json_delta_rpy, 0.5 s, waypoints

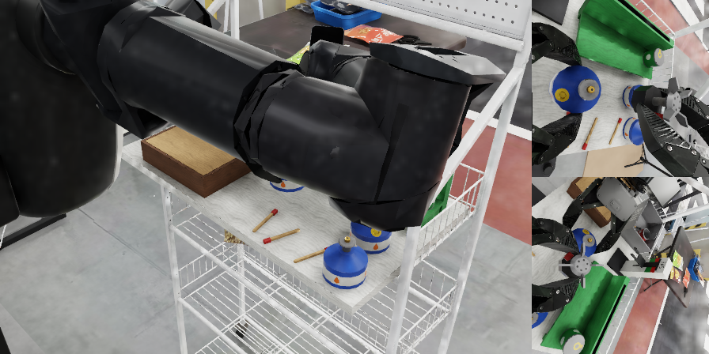R 392 -201 206, 59 40 -70, 56 -83 -1, 40. L 399 -134 112, 12 -70 -71, -99 -16 -1, 72. Camera -295 -693 720, 61 55 -57, 67 -75 0

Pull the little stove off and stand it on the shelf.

{"right": {"position": {"x": 76.2, "y": -63.6, "z": -60.6}, "rotation": {"roll": -0.3, "pitch": -0.1, "yaw": -15.0}, "grip": 0.00}, "left": {"position": {"x": 51.2, "y": 57.9, "z": 6.8}, "rotation": {"roll": -0.2, "pitch": 0.4, "yaw": 20.2}, "grip": 0.34}}
